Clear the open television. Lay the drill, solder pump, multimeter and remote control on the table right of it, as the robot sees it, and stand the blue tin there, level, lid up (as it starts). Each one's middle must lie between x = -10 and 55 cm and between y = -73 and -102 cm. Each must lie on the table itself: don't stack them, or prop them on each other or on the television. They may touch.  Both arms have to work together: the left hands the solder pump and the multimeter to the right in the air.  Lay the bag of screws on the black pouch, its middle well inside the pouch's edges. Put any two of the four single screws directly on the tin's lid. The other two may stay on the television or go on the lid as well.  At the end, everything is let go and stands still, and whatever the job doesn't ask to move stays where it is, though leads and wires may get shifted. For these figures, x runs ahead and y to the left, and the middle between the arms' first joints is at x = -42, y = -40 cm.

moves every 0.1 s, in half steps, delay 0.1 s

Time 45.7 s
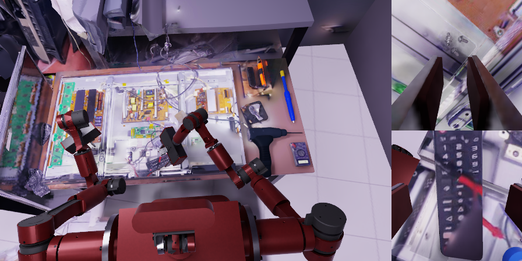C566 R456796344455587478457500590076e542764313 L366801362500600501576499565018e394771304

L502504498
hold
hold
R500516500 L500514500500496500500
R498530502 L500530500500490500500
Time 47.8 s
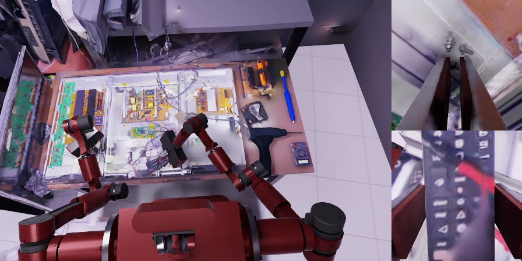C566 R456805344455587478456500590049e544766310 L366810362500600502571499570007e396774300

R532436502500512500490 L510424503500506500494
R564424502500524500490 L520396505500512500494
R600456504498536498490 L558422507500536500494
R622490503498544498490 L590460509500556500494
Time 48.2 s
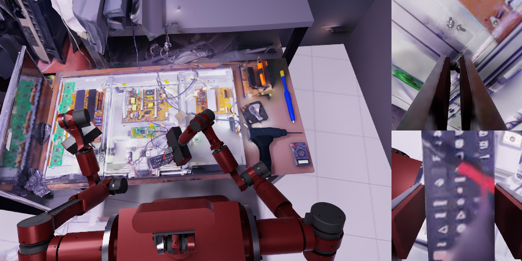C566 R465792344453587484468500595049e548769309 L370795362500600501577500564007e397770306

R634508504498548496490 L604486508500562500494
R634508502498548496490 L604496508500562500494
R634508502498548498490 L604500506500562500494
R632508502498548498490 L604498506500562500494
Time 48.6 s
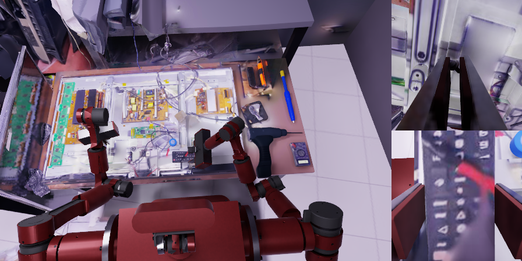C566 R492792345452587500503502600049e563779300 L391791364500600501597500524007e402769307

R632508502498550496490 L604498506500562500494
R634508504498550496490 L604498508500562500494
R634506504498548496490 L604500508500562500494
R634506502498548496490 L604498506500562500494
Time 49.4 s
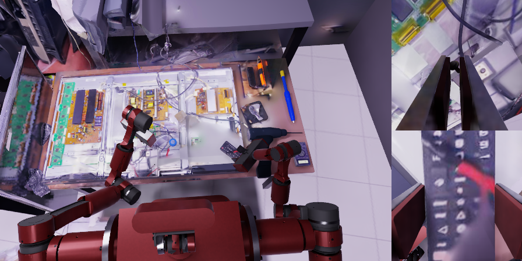C566 R548794347466590528569503573049e590788279 L435791366500600500577500436007e414765309

R634506502498550496490 L604496508500562500494
R634506502498550496490 L604498508500562498494
R634506500498548496490 L578524507500546498494
R634504500498548496490 L552552505500530500494
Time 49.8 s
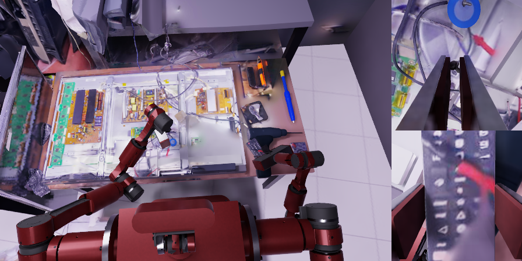C566 R576795347480591537590502543049e600788271 L456792368501600500541500409007e419760313

R628516502498546498490 L524546501500514502494
R622528501500544498490 L504530500
R586560499500532498490 L498514500
R552588497498520498490 L500504500
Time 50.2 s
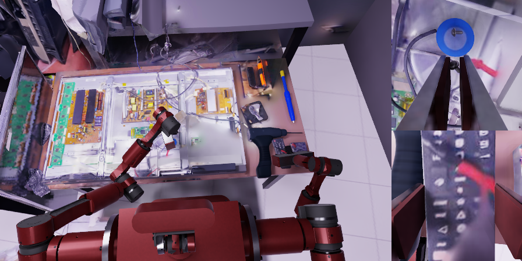C566 R602800348495591541599500512049e606788262 L461799369501600501532500405007e419760313

R520588495498508500490e492500433
R504578496e493498447
R500552498
R498530498
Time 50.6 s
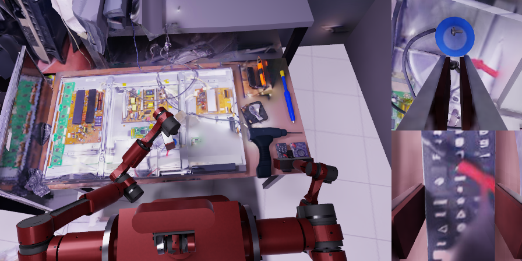C566 R607817348498591541600500506049e605788250 L461799369501600500532500405007e419760313

R500514500500500500514
R500504500500500500513
R500500500500500500508
hold
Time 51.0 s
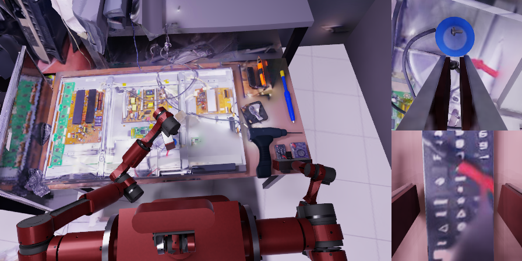C566 R607819348498591541600500506063e604788248 L461799369501600500532500405007e419760313

hold
hold
L506514502
L512526503
L510532503
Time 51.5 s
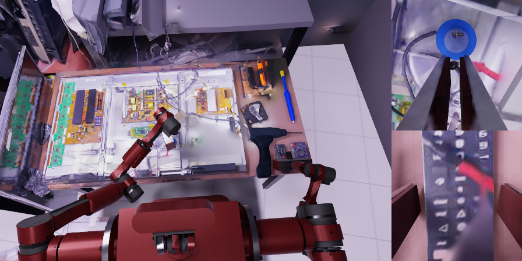C566 R607819348498591541600500506062e604788248 L462801369501600501532500405007e419760312

L506534500
L502526500
L500516500
L500508500500500500514
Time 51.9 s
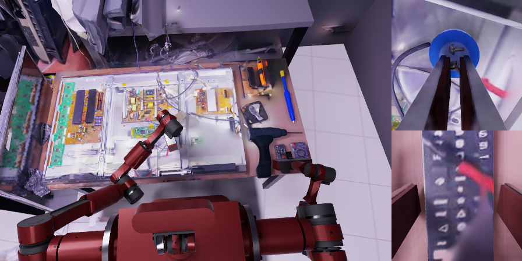C566 R607819348498591541600500506062e604788248 L463806369501600501532500405007e419761311

L500502500500500500509
hold
hold
hold
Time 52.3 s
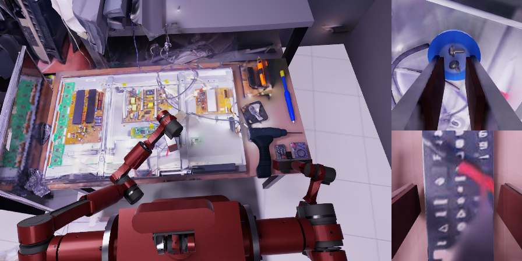C566 R607819348498591541600500506062e605788248 L463807369501600501532500405015e419762311

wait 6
R500478500 L500480500
R500456500 L500460500
R498420502 L490428497500498498500
R500390502 L482400495500494498500
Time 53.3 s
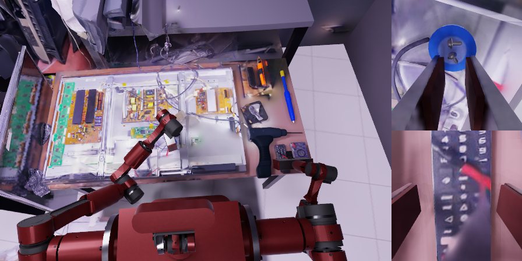C566 R606813347497592540600500506062e606788253 L462802369500600500532500405015e419761312

R482380507500496500500 L443418489504480496540
R461382510500492498500 L407444480506468494540
R421424517502482498500 L383472473504464494540
R386464523502474500500 L380484471504462494536
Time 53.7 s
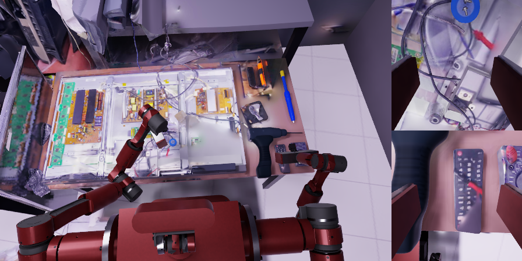C566 R600790348496592540599500510062e608786273 L449786366504600504547502412064e415762312

R370490522498470500500 L378490471504460494519
R370500524498470498500 L379490473504460494500
R370504522500470500500 L379490473506462494500
R370504522500470500500 L378490471506462494500
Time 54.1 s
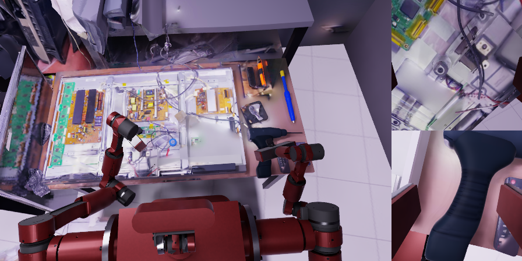C566 R574788353489592537595499531062e597786286 L423783361507599510571502429091e405770306

R370504522498472500500 L383490473504462494500
R368504522498472500500 L389490475504464494500
R369504520500470500500 L417492481504474494500
R369504520500470498500 L445494487502482496500
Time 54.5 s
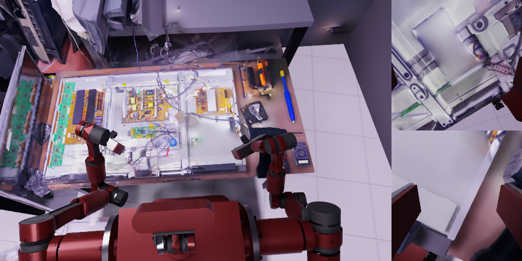C566 R547790357481593533586499551062e583784293 L400780355508598515587501450091e396773303

R371504520498470498500 L474498494500490498500
R370502522498470500500 L492500498e484502499
R368504522500470500500 Le486502499
R369504520500470500500
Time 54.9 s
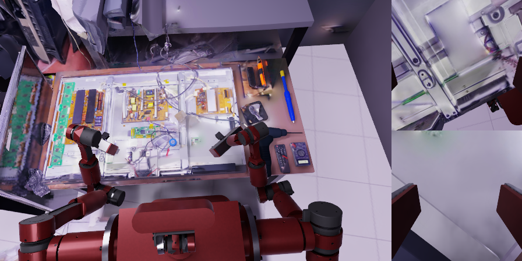C566 R520791362476593527573499569062e569780300 L394780354508598516590499456091e392774302

R369504520498472500500
R371504520498472500500
R371502520500470500500e437454540
R369502520500470498500
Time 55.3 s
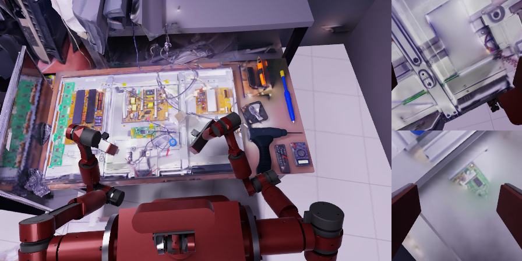C566 R492792366471594520557500582062e555773307 L394780354508598516590500456091e392774302

R375508519498472498500
R381512517498474500500
R425526512500484500500
R464538504500492500500
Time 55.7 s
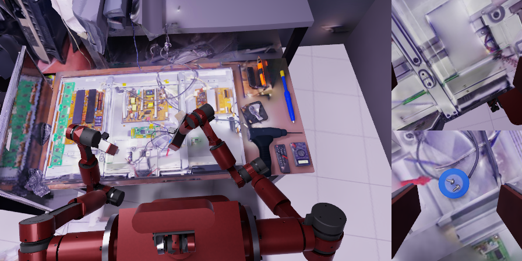C566 R468795370468594514540500592062e543763314 L394780354508598516590500456091e392774302

R488526501 Le488502499
R498506500 Le488500499
hold
hold
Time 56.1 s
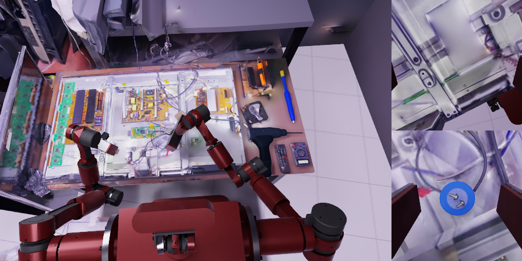C566 R465799371468594513538500593062e542762314 L394780354508598516590500456091e390774302

hold
hold
R500516500
R500532498
R500538498
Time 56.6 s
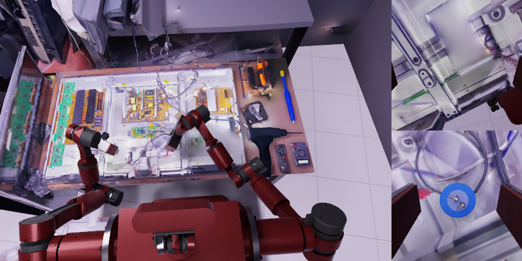C566 R465801371468594513537500593062e542763313 L394780354508598516590500456091e390774302

R500538498
R500532500
R500528500
R500514500500500500466
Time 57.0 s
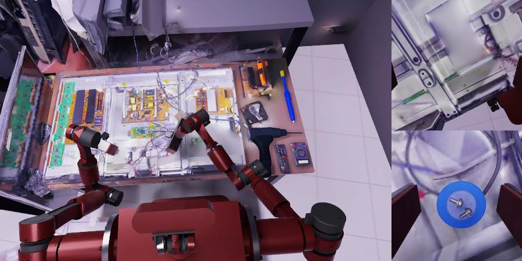C566 R464808370468594513537500593062e543765311 L394780354508598516590500456091e390774302

R502504498500500500466
R502500500500500500488
R500500500500500500490
R500500500500500500490
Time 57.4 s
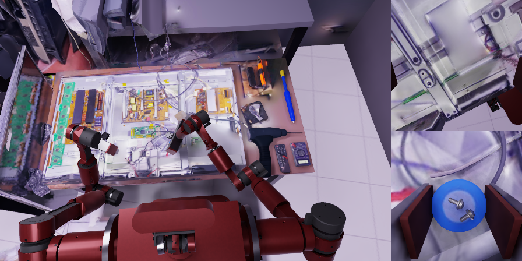C566 R464809370468594513537500593039e543765310 L394780354508598516590500456091e390774302

R500500500500500500489
hold
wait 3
R500492498
R500484496
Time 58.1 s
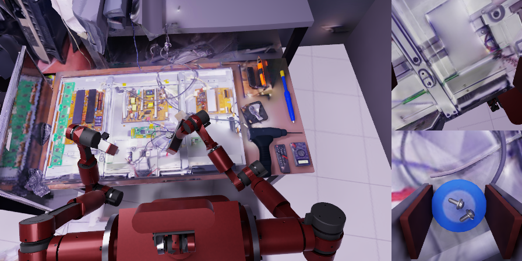C566 R465809370468594513537500593039e543765310 L394780354508598516590500456091e390774302

R500470494
R501458490
R505446488
R509440488500502500490
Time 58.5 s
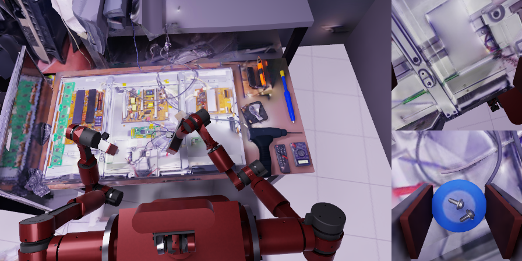C566 R466803368468594513537500593039e543765311 L394780354508598516590500456091e390774302

R518446493500506500490
R528456498500508500490
R542470506500510500490
R551480513500512500490
